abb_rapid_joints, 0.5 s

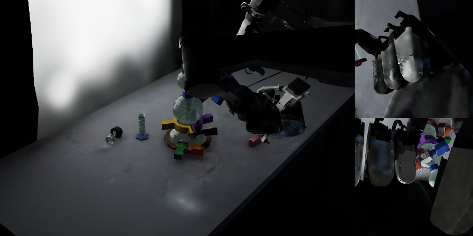R joints 3 -63 58 -9 -74 -20, 329 -119 200, -57 56 -60, -72 2 70, 27, tips 43 100 68, 46 47 73, 27 74 5, 40 74 -9, 51 73 -27. L joints 49 -64 36 105 -9 139, 259 -48 162, 86 -50 -13, -41 -52 -75, 15, tips 36 -93 67, 35 -51 69, 12 -75 5, 24 -76 -10, 38 -77 -26. Camera -248 942 737, 56 -66 -51, -76 -65 0
T_ROB_R: MoveAbsJ [3.4,-62.9,57.5,-8.5,-73.9,-19.8], vmax, fine, tool0;
T_ROB_R: g_MoveTo 27.1;
T_ROB_R: Set_thumb [43.2,100.2,68.4];
T_ROB_R: Set_index [45.6,46.8,73.4];
T_ROB_R: Set_middle [26.9,74.4,4.5];
T_ROB_R: Set_ring [40.3,74.3,-8.8];
T_ROB_R: Set_little [51.3,72.9,-27.1];
T_ROB_L: MoveAbsJ [49.0,-63.7,35.5,105.1,-8.7,138.5], vmax, fine, tool0;
T_ROB_L: g_MoveTo 15.3;
T_ROB_L: Set_thumb [36.2,-93.2,66.9];
T_ROB_L: Set_index [34.7,-50.9,68.7];
T_ROB_L: Set_middle [12.3,-74.6,4.9];
T_ROB_L: Set_ring [24.2,-76.4,-9.7];
T_ROB_L: Set_little [38.0,-77.5,-25.8];

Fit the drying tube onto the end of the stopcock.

T_ROB_R: MoveAbsJ [5.7,-53.0,44.2,-10.5,-64.1,-31.9], vmax, fine, tool0;
T_ROB_R: g_MoveTo 33.1;
T_ROB_R: Set_thumb [43.2,99.8,68.4];
T_ROB_R: Set_index [45.6,47.2,73.3];
T_ROB_R: Set_ring [40.3,74.3,-8.9];
T_ROB_L: MoveAbsJ [47.4,-60.2,41.3,90.8,-36.2,142.6], vmax, fine, tool0;
T_ROB_L: g_MoveTo 0.0;
T_ROB_L: Set_thumb [36.2,-93.2,67.0];
T_ROB_L: Set_little [37.9,-77.4,-25.9];
